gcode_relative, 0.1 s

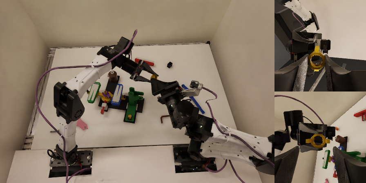R 224 -119 335, 99 16 2, 10 -52 -85, 66. L 259 -104 320, -40 -85 -33, 76 -51 40, 31. Camera -169 -24 945, 51 -1 -86, -4 -100 -1

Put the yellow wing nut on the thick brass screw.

T1 G91 G1 X1.9 Y0.0 Z-0.3 A-0.2 B0.0 C-0.1 S66.4
T2 G91 G1 X0.0 Y0.0 Z0.0 A0.0 B0.0 C0.0 S17.0
